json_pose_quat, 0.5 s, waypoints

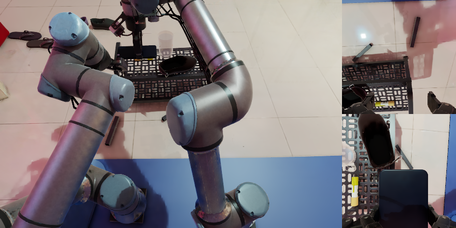R 525 207 402, -6 0 -100, -99 -12 5, 79. L 376 291 435, 48 0 -88, -2 100 -1, 87. Camera -177 37 985, 56 3 -83, 5 -100 0
{"right": {"position": [0.525, 0.207, 0.402], "rotation": [0.017, 0.749, -0.662, -0.022], "gripper": 0.079}, "left": {"position": [0.376, 0.291, 0.435], "rotation": [0.248, -0.009, 0.969, -0.002], "gripper": 0.087}}

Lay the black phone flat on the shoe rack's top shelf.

{"right": {"position": [0.568, 0.220, 0.309], "rotation": [0.009, 0.746, -0.665, -0.009], "gripper": 0.039}, "left": {"gripper": 0.088}}
